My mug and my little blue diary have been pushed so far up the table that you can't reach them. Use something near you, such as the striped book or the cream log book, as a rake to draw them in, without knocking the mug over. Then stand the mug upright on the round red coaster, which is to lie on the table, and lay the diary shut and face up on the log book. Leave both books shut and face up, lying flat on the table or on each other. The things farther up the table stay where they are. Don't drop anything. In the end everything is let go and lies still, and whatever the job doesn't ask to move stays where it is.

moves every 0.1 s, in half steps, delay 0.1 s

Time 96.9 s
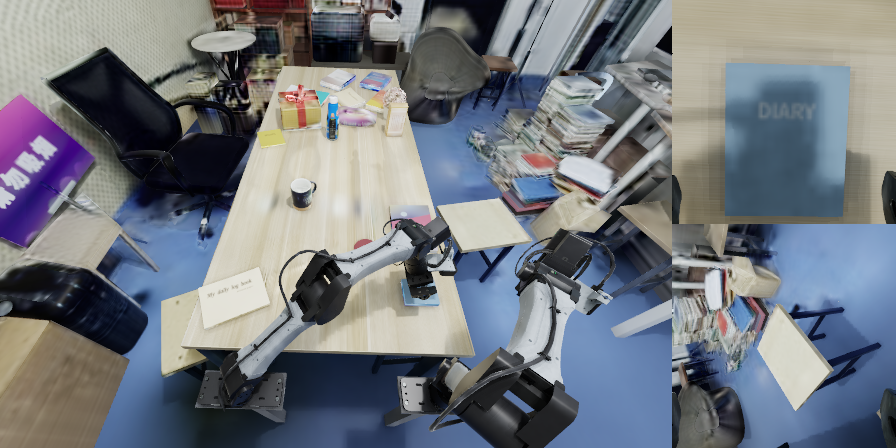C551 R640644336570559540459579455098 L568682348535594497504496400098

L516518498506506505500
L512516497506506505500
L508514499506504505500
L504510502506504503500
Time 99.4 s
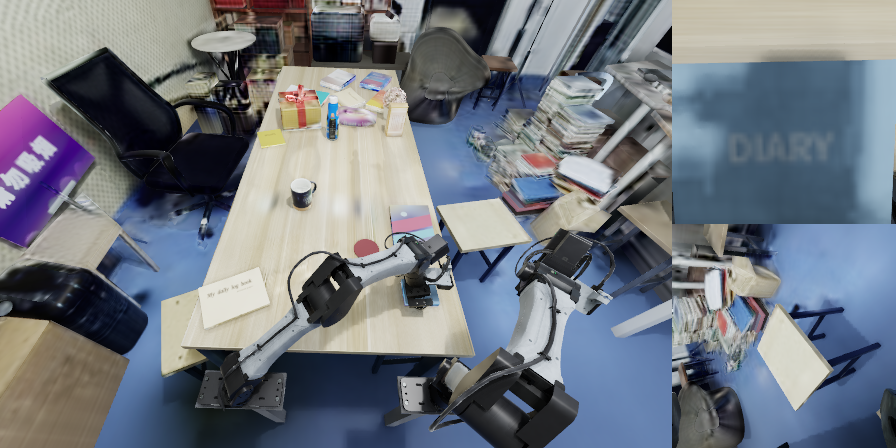C551 R640644336570559540459579455098 L570698347532595499500499400098

L506492499
L506492499
L506492499
L506492499
L506492499
L506492499
L506492499
L506492501
L504494500
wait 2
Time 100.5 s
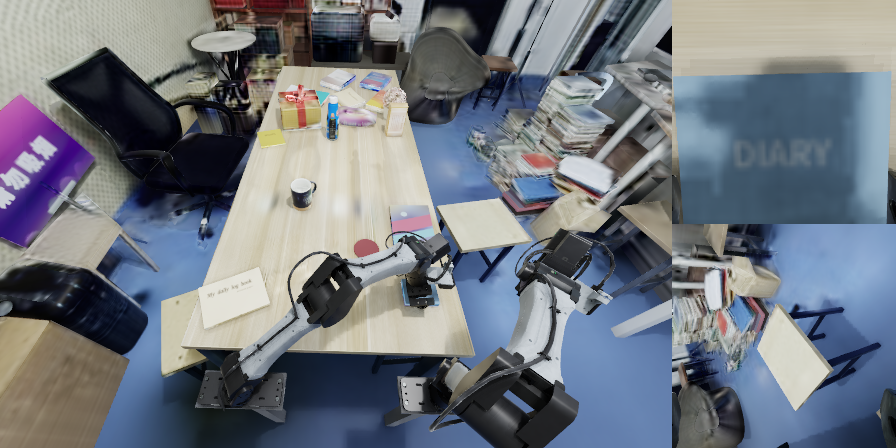C551 R640644336570559540459579455098 L571696348533594499500499400098

hold
L498502498498500500460
L498502498498500500460
L498502500498500500460
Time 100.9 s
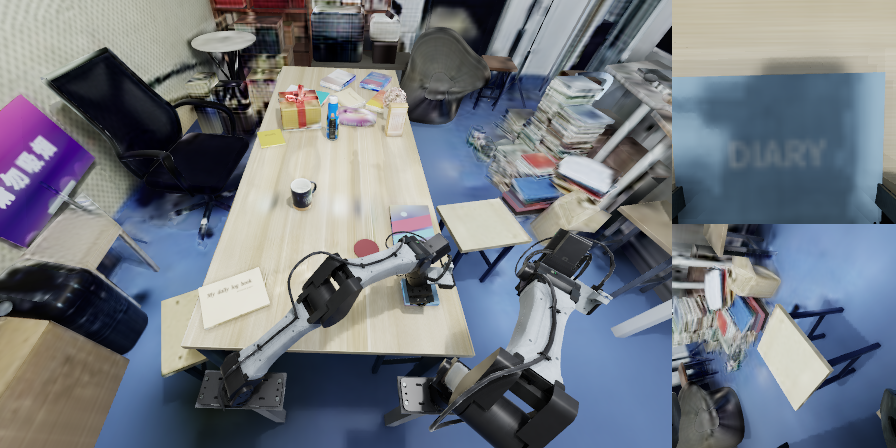C551 R640644336570559540459579455098 L571696347533594499500499400081

L498502498498500500460
L498502500498500500460
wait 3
L498488498
L498474498
L478440498498496500490
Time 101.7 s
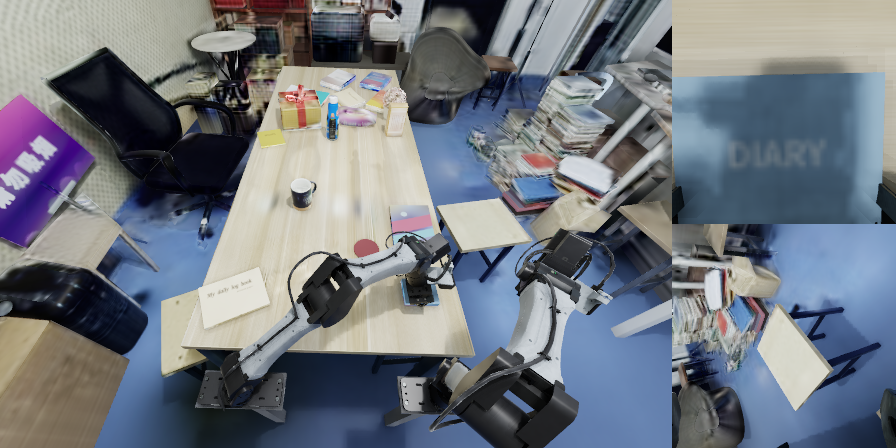C551 R640644336570559540459579455098 L570696346532595497499497400081

L462410502502492498490
L439410504504490496490
L419410508507488493490
L414416517509486489490
